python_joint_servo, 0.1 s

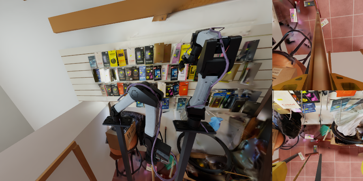R joints -12 77 99 -83 -7 -11, 277 -286 571, 49 2 -87, 2 -100 -1, 82. L joints -116 140 48 1 -6 -21, -106 0 61, 10 -4 -99, -99 9 -10, 22. Camera -416 12 672, 91 18 -36, 16 -98 -7
right.servo_j([-0.203, 1.337, 1.724, -1.451, -0.120, -0.190])
right.gripper.move(0.082)
left.servo_j([-2.033, 2.438, 0.834, 0.026, -0.106, -0.375])
left.gripper.move(0.022)

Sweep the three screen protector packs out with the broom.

right.gripper.move(0.083)
left.servo_j([-1.840, 2.376, 0.761, -0.099, -0.072, -0.342])
left.gripper.move(0.000)
